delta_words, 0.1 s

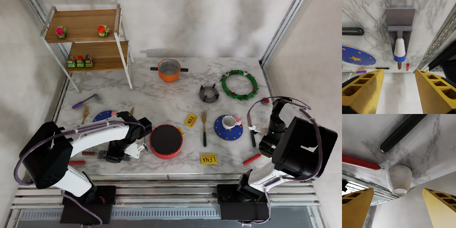R 454 790 299, 26 94 -22, 66 -1 75, 88. L -235 769 269, -51 86 3, -7 -1 -100, 55. Camera 850, 1 86 50, 100 -1 0

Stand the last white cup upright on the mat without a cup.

R right 7 down 23 near 1 tipaway 0 open 1 L open 1
